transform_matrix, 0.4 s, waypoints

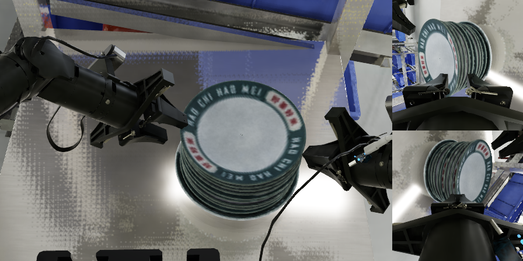R 251 -207 165, 50 57 -66, 41 51 75, 0. L 306 0 156, 9 -75 -66, -12 65 -75, 30. Camera -126 -13 762, 57 -4 -82, -1 -100 4
right matrix: -0.763 0.411 0.499 0.251 0.646 0.511 0.567 -0.207 -0.022 0.755 -0.656 0.165; gripper: 0.000
left matrix: -0.989 -0.120 0.090 0.306 -0.147 0.646 -0.749 0.000 0.032 -0.754 -0.657 0.156; gripper: 0.030

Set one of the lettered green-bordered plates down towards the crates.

right matrix: -0.763 0.435 0.478 0.250 0.646 0.502 0.574 -0.205 0.010 0.747 -0.665 0.155
left matrix: -0.987 -0.120 0.105 0.311 -0.158 0.650 -0.744 -0.001 0.021 -0.751 -0.660 0.153
